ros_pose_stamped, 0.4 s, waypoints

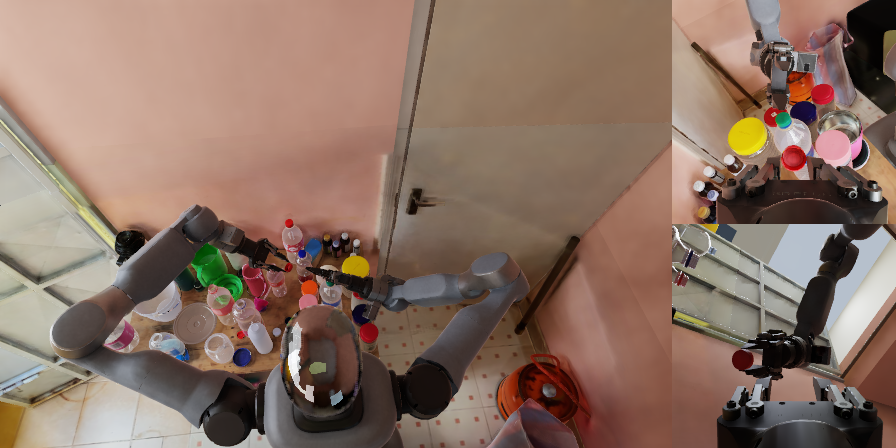R 381 26 382, 19 87 46, -50 -32 80, 45. L 412 103 356, -10 -67 -74, -86 43 -27, 28. Camera -157 -23 1407, 56 -3 -83, -9 -100 -2
right_pose: {position: {x: 0.3810, y: 0.0261, z: 0.3822}, orientation: {x: -0.058, y: 0.515, z: 0.811, w: 0.272}}
right_gripper: {position: 0.0450}
left_pose: {position: {x: 0.4117, y: 0.1032, z: 0.3560}, orientation: {x: 0.451, y: -0.816, z: 0.288, w: 0.220}}
left_gripper: {position: 0.0281}

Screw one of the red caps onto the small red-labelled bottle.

right_pose: {position: {x: 0.3842, y: 0.0436, z: 0.3825}, orientation: {x: -0.056, y: 0.484, z: 0.829, w: 0.272}}
right_gripper: {position: 0.0446}
left_pose: {position: {x: 0.4039, y: 0.1016, z: 0.3893}, orientation: {x: 0.425, y: -0.802, z: 0.335, w: 0.254}}
left_gripper: {position: 0.0122}
